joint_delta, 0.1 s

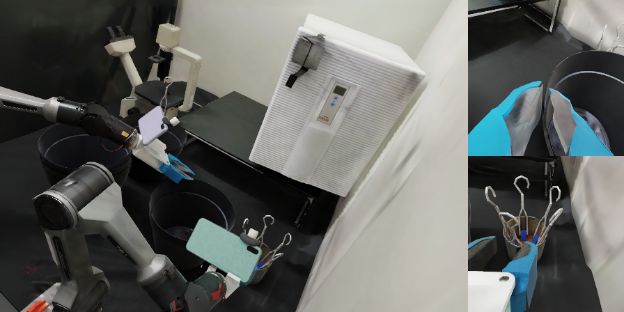R joints -81 80 -37 79 64 4, 283 -511 128, 90 -16 -41, -10 -98 17, 42. L joints -49 116 -104 2 21 125, 412 -258 175, 51 -72 -47, -73 -65 20, 1. Camera -262 -538 775, 81 21 -55, 42 -86 28

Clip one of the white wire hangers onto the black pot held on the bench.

R508573481533537485499 L500500500500500500499
